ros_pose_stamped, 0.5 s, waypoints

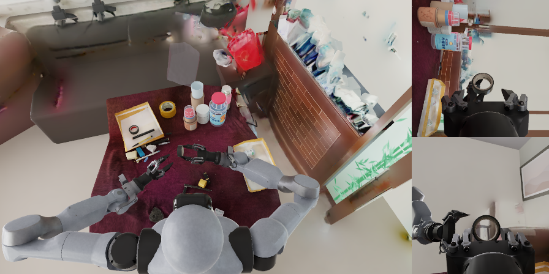R 468 70 273, 9 96 26, 100 -9 0, 55. L 427 123 268, 64 -77 7, 1 10 100, 80. Camera -128 -25 1313, 54 -2 -84, -3 -100 0
right_pose: {position: {x: 0.4678, y: 0.0700, z: 0.2725}, orientation: {x: -0.448, y: -0.410, z: -0.587, w: 0.535}}
right_gripper: {position: 0.0553}
left_pose: {position: {x: 0.4272, y: 0.1231, z: 0.2680}, orientation: {x: 0.633, y: 0.255, z: 0.225, w: 0.695}}
left_gripper: {position: 0.0797}

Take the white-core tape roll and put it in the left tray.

right_pose: {position: {x: 0.4677, y: 0.0702, z: 0.2715}, orientation: {x: -0.448, y: -0.410, z: -0.587, w: 0.535}}
right_gripper: {position: 0.0439}
left_pose: {position: {x: 0.4644, y: 0.0819, z: 0.2715}, orientation: {x: 0.642, y: 0.250, z: 0.232, w: 0.687}}
left_gripper: {position: 0.0801}
